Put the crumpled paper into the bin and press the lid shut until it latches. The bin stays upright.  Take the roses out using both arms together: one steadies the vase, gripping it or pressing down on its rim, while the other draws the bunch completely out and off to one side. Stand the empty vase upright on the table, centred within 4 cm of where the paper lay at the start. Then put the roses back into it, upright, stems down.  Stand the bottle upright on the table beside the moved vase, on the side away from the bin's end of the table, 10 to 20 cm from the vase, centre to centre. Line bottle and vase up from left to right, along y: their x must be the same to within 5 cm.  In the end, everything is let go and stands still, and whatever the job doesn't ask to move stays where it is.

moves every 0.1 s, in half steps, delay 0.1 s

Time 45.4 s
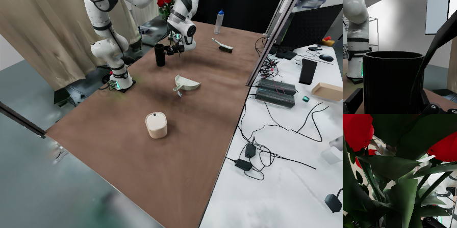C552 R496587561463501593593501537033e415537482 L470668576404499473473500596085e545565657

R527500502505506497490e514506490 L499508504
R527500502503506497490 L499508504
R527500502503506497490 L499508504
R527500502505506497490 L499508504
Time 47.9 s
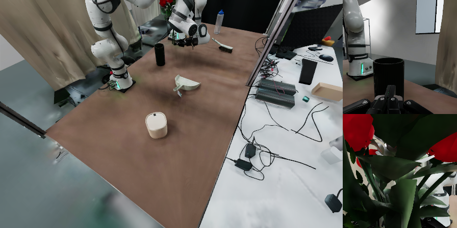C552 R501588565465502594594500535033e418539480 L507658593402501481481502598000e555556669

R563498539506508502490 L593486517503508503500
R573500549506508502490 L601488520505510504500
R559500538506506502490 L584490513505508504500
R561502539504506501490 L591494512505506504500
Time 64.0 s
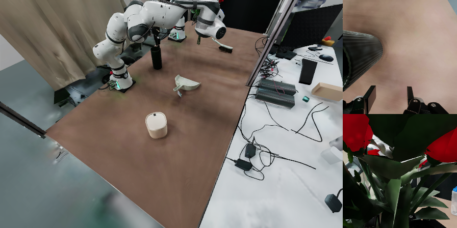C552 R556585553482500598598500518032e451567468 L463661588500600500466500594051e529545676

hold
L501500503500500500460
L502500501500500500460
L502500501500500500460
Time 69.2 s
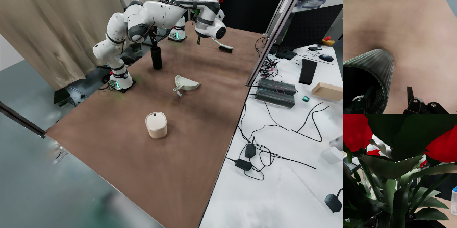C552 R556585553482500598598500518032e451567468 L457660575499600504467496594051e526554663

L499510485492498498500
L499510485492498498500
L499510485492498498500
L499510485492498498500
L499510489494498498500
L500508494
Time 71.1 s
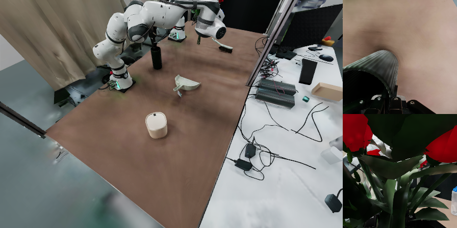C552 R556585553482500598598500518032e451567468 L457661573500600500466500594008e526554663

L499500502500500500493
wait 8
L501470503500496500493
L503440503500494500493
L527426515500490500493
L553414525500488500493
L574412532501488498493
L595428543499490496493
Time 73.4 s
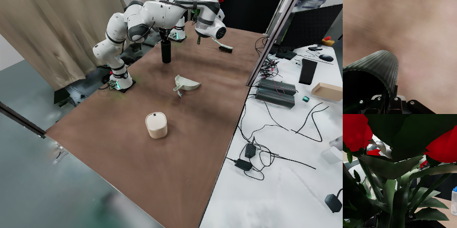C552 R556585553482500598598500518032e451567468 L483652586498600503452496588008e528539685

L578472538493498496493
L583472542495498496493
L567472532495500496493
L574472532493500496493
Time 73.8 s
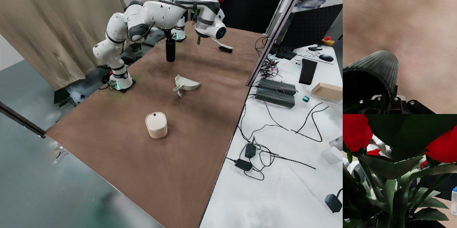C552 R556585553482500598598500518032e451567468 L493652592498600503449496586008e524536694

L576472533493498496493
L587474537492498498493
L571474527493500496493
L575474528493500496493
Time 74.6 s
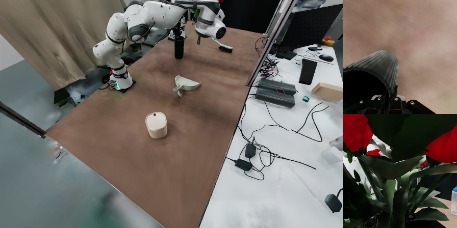C552 R556585553482500598598500518032e451567468 L514652602499600503443497582008e514533708

L570476529494500498493
L579476536494498498493
L563476527494500498493
L565476527494500500493
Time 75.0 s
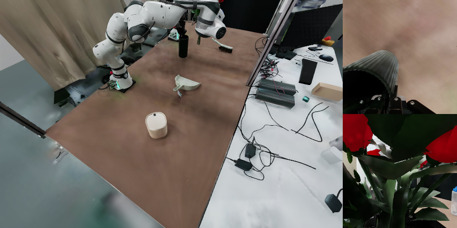C552 R556585553482500598598500518032e451567468 L525652607500600503440497580008e511533713

L569476528494500500493
L577476533494498500493
L562478524
L563478527494500498493
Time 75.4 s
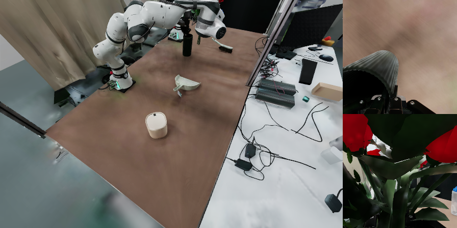C552 R556585553482500598598500518032e451567468 L535651612499600503437498578008e509533716

L567480528494500498493
L570480529494500500493
L565494525
L553508519494500500493
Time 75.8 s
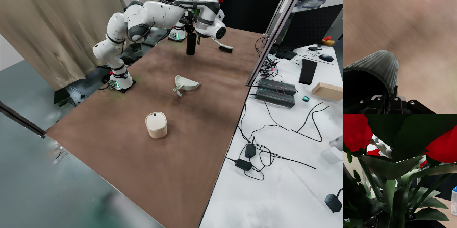C552 R556585553482500598598500518032e451567468 L545652618500600503435498576008e508533717

L530508510
L514514502496504501493
L504514493496506501493
L500516487496506501493
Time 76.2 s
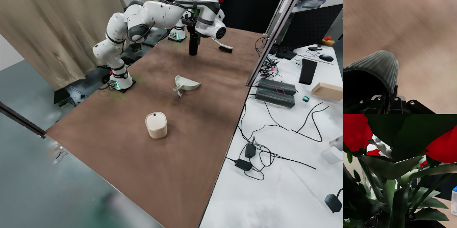C552 R556585553482500598598500518032e451567468 L549656621500600502433499574008e509533717

L499510485496508501493
L499510485497506501493
L500506485497506501493
L503504484497506501493
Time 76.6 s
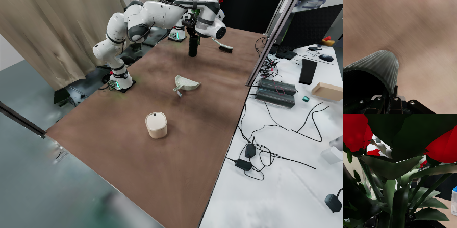C552 R556585553482500598598500518032e451567468 L549659621500600502434499575008e510533716

L505506485496506501493
L505506485496506499493
L504506487496506499493
L504502487498506499493
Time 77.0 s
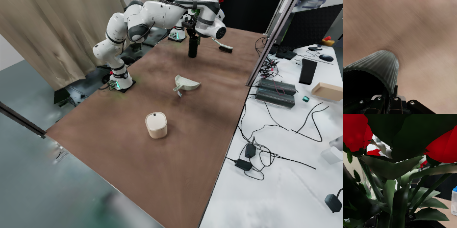C552 R556585553482500598598500518032e451567468 L549661620499600501434499575008e511532715

L504500487498506499493
L504500487498506499493
L504500487498506499493
L504500487498506499493
L504500487498506499493
L504500487498506499493
L504500487498506499493
L503500490498506499538
L502500494498506499538
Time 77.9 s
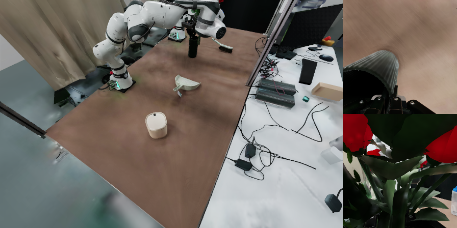C552 R556585553482500598598500518032e451567468 L549661620499600501434499575009e511533715

L501472498498506499536
L498446506500506500527
L503418511497504501519
L503396516496502505510
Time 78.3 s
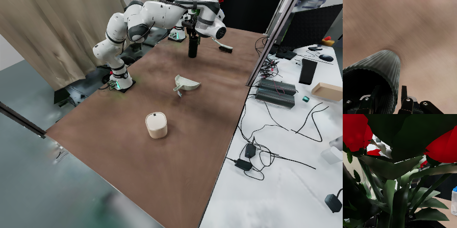C552 R556585553482500598598500518032e451567468 L550658620501600500433501575044e509533717

L503392516496502507500
L513406532487498513500
L523426547482492517500
L524450550481492519500
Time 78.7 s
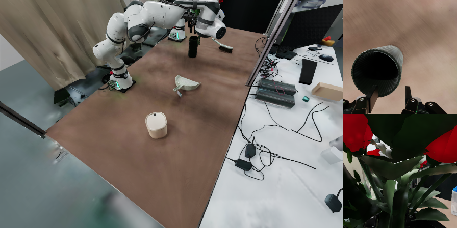C552 R556585553482500598598500518032e451567469 L554644623498600494430503571046e502535725

R500502527 L530466562479490520500
R499504554 L530476569476488522500
R500504559 L521482557479492519500
R503506577 L522482555479492519500e478518554
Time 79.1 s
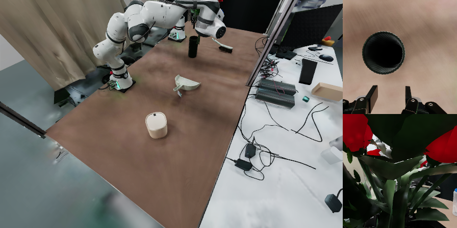C552 R555586558481500598598500519032e451567470 L562640631490598483423503564046e499537733

R505504583 L521482553477492518500e478518548
R505504588 L521480551477490518500
R503504594 L523480554475490519500
R505504596504504501490 L526478555475490519500
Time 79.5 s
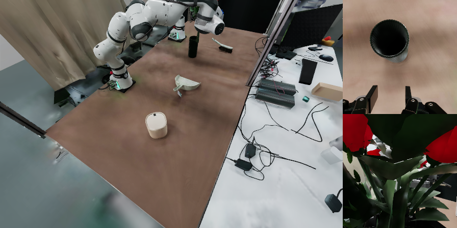C552 R555587571480502598598500520032e453568475 L568638639485595472417503556046e497538739

R504504592504506501490 L527478553475490517500
R506502592504506501490 L531476552475488517500
R508500593506506502490 L531476552475488517500
R508500591506506502490 L530476550475490517500
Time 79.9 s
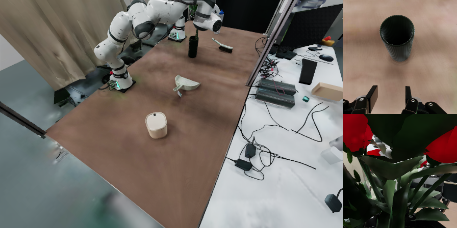C552 R554588585480502598598500520032e455568481 L575636647481590461412502548046e496540742

R510498592506506502490 L524478542476492515500
R512498594504506501490 L519480531479494512500
R513496590504506501490 L513480525482496511500
R513496590506506502490 L502484513487500508500
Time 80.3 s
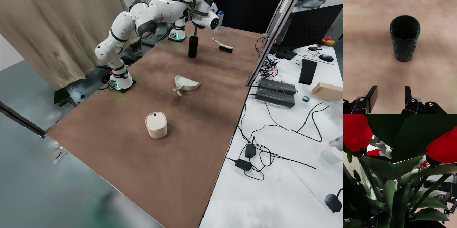C552 R553589599480502598598500520032e457570487 L581634654478585451409500541046e495540743

R513496582506506502490 L496486505490504505500
R515496572506506502490 L492488498493506502500
R514496559504506501490 L491488495493506502500
R516496541504506501490 L491488495493506502500
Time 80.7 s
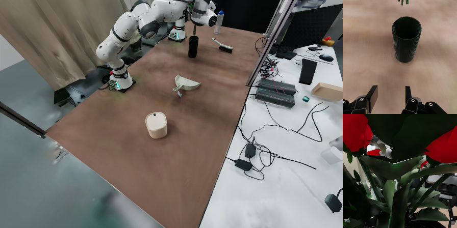C552 R553590611480501598598500520032e459573493 L581634655478583450408499540046e495540744

R515496532504506501490 L491488495493506502500
R514496528 L490490497494506500500
R515498526 L490490497494506500500
R512498527 L492490498496506501500
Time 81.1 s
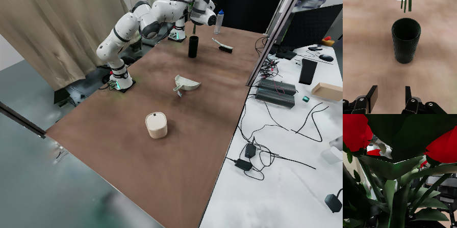C552 R553590615480501598598500520032e460574495 L581633655477583449409500540046e495541744

R513498525 L494492498
R513500525 L494492498
R513500523 L496492499e490500486
R512500521 L496492499e490500486
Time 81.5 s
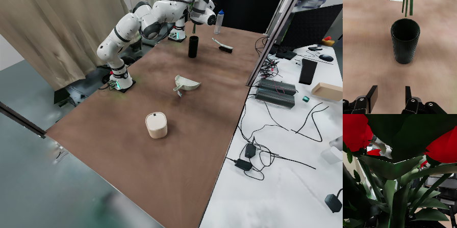C552 R553589618480500598598500520032e460575497 L580633655476583449409499541046e495541743

R512500514 L496492499
R512502508 L497492497
R511502504 L497492497
R511502504 L497492497
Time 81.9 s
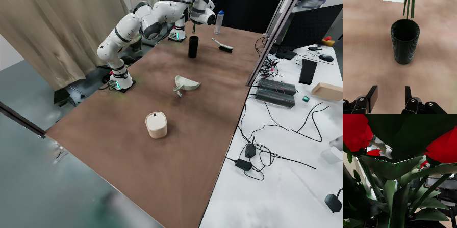C552 R553589620480499598598500520032e461576498 L581633655476582448409499541046e494541743

R511502504 L497492497
R510502503 L497492497
R510502503 L497492497
R510502503 L497492495
R510502503 L499494496
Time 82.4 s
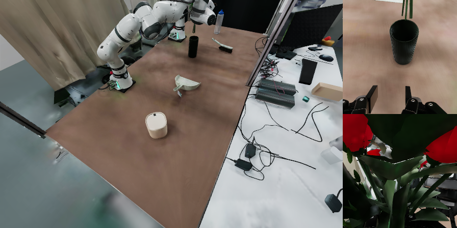C552 R553589620480499598598500520032e461576498 L580633655476582448409500542046e494541742

R510502503 L501494496
R507502504 L503496499
R503500503 L503496499
L503496499
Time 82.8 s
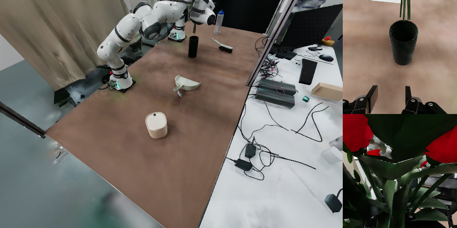C552 R555590620482500598598500518032e461576498 L580633655476582448409500542046e494541742

L501496498
L501496498
L503496499
L503496499
L503496499
hold
R500516500 L524494518498492499540
R500536500 L546492540498484499540
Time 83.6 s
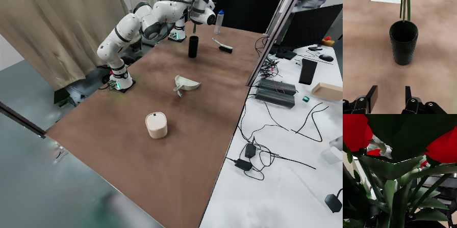C552 R555590620482500598598500518032e461577499 L580632655476582448409500542047e493541742

R498536499 L543494537498486499540
R498556499 L551494550498482499533
R496570499 L555496558498482499524
R496584499 L564494569498478499515
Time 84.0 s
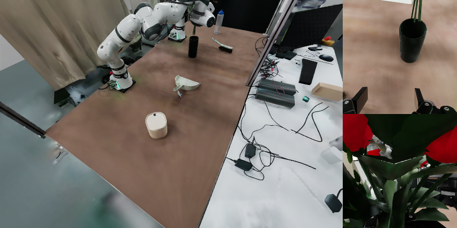C552 R555595620483499599598502517032e462579499 L588631661481581444406501533082e492541740

R494568498 L550498554500484500507
R495574496 L551500558500484500500
R496580494498498493490 L554500561502482501500
R494592494498498493490 L563500573502478501500
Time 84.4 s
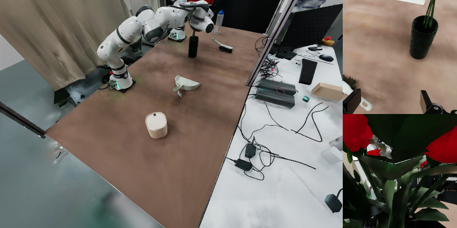C552 R555605621483499598598503517032e463582498 L595629669488579440403502523089e492541739

R494574494498498493490 L551504558502484501500
R492578498500498494490 L551504563502482501500
R492584498498498493490 L554506568502482501500
R492594499498498493490 L561506578502478501500
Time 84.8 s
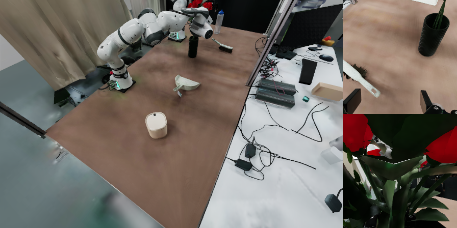C552 R555616620483499598598503517032e465586498 L602628677494578438401503513089e492540738

R494576500498498493490 L551508563502482501500
R494578500498498493490 L550508567502482501500
R496582501498498493490 L550510573502480501500
R496592499498500493490 L556510585502476501500
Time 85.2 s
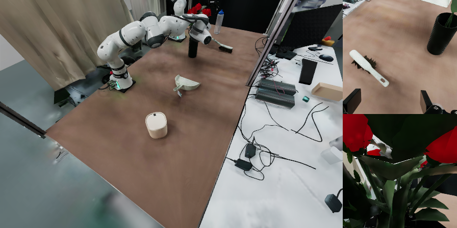C552 R555627620482499598598503518032e466591498 L608627686500577436400502503089e493539736

R498572499498500493490 L545512569503482499500
R497566501500498494490 L542512572503480499500
R499558502500498494490 L542512579504480499500
R499560502501498492490 L544512592502476501500
